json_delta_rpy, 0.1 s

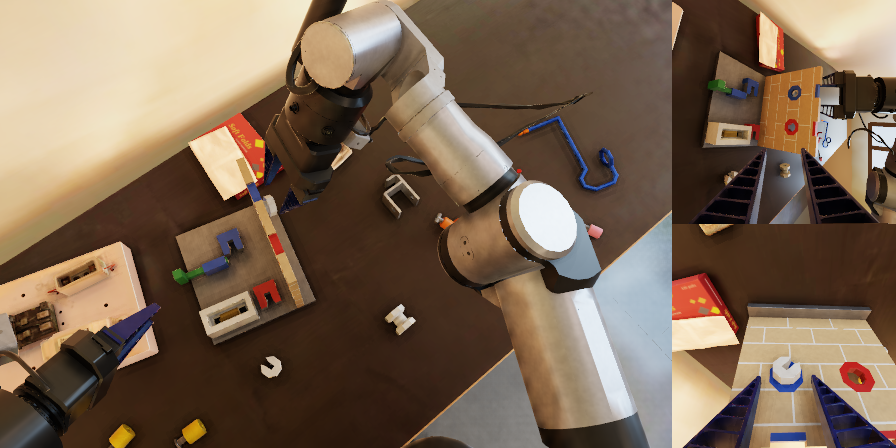R 501 -56 136, -5 41 -91, -100 -10 1, 51. L 375 149 215, 54 -66 -52, 12 -55 82, 37. Camera 191 -20 810, 32 -14 -94, -39 -92 0

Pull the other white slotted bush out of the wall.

{"right": {"position": {"x": 0.3, "y": 1.3, "z": -5.7}, "rotation": {"roll": -0.5, "pitch": -0.1, "yaw": 0.0}}, "left": {"grip": 0.36}}
